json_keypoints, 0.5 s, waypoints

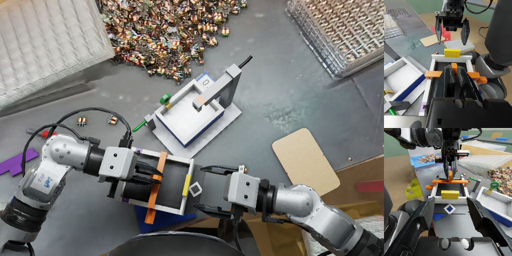R 165 -14 134, 17 93 -33, 98 -18 0, 60. L 182 70 131, -18 -89 -41, -98 20 0, 8. Camera 107 3 718, 28 0 -96, 2 -100 0
{"right": {"points": [144.4, -126.0, 173.5, 125.8, -7.3, 134.0, 204.3, -21.7, 134.4]}, "left": {"points": [203.6, 176.8, 180.2, 168.1, 72.5, 130.8, 195.6, 66.9, 130.9]}}

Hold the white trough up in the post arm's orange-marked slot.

{"right": {"points": [146.5, -104.6, 163.4, 128.3, 13.6, 122.6, 206.5, -1.2, 122.3]}, "left": {"points": [204.2, 176.5, 180.4, 172.6, 71.3, 131.2, 192.2, 67.3, 131.3]}}
